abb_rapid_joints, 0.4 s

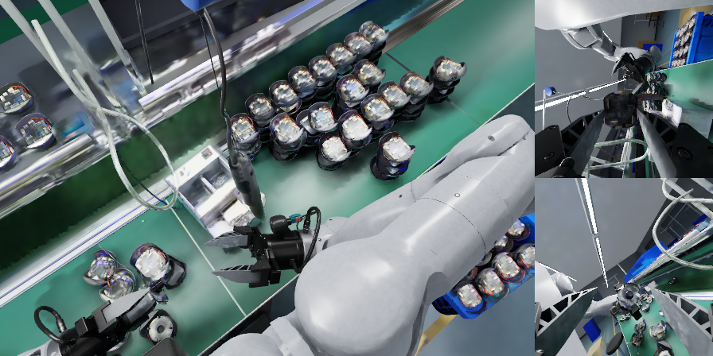R joints -28 -1 -47 -125 100 -50 58, 189 -107 252, 47 83 30, 75 -19 -64, 77. L joints 96 -30 -53 -114 65 -48 39, 217 12 228, -2 -98 22, -9 -22 -97, 45. Camera 45 -114 841, 32 -24 -92, -61 -79 -1
T_ROB_R: MoveAbsJ [-27.8,-1.4,-47.1,-125.3,100.1,-50.0,58.1], vmax, fine, tool0;
T_ROB_R: g_MoveTo 77.5;
T_ROB_L: MoveAbsJ [96.2,-29.7,-53.5,-113.7,65.2,-48.5,39.5], vmax, fine, tool0;
T_ROB_L: g_MoveTo 45.1;

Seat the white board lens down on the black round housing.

T_ROB_R: MoveAbsJ [-25.9,13.1,-41.6,-116.3,87.8,-44.2,68.2], vmax, fine, tool0;
T_ROB_R: g_MoveTo 78.7;
T_ROB_L: MoveAbsJ [50.7,-16.2,-17.6,-113.0,39.5,-59.5,13.4], vmax, fine, tool0;
T_ROB_L: g_MoveTo 35.1;
